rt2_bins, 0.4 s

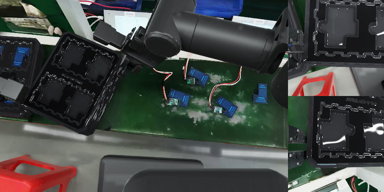R 416 145 103, 6 34 -94, 95 -30 -5, 16. L 293 447 108, -3 -13 -99, -95 31 -1, 16. Camera 148 54 844, 23 2 -97, 8 -100 0

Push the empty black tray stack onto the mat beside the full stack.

0 134 132 129 130 123 139 217 123 126 128 128 129 138 216
